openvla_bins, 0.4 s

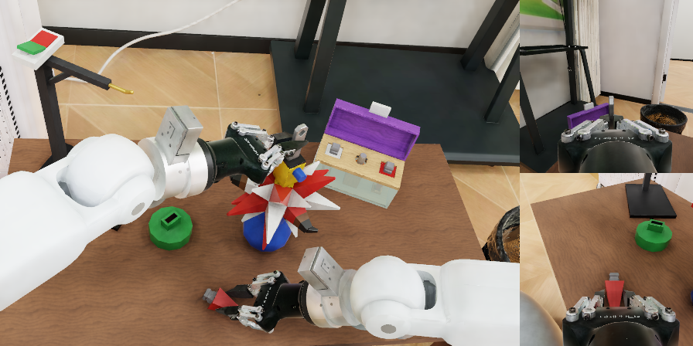R -58 209 898, -76 16 63, 35 -71 61, 28. L 61 -47 807, 77 -20 61, 54 71 -45, 7. Camera 1130, 16 -60 -79

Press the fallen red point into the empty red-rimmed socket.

128 128 128 128 128 128 49 128 128 128 128 128 128 0
